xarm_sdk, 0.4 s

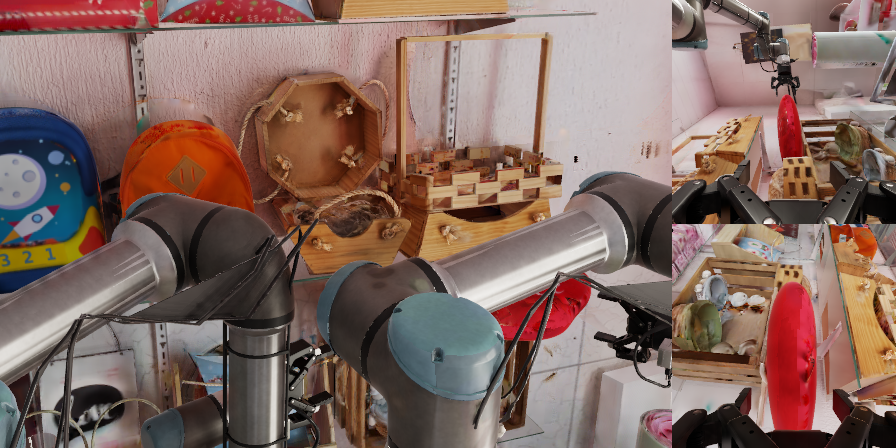R 473 -817 -123, 85 53 -2, -2 8 100, 88. L 429 -249 -117, 31 -95 1, 5 1 -100, 88. Camera -584 90 526, 89 -31 -34, -33 -95 0
right.set_servo_cartesian([473.2, -817.3, -123.0, 91.3, 4.4, 122.4])
right.set_gripper_position(850)
left.set_servo_cartesian([429.0, -249.1, -116.5, -89.4, 3.1, -161.9])
left.set_gripper_position(850)

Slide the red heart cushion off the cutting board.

right.set_servo_cartesian([521.0, -788.4, -117.2, 92.4, 4.0, 122.4])
left.set_servo_cartesian([429.1, -249.0, -116.2, -89.4, 3.1, -161.9])
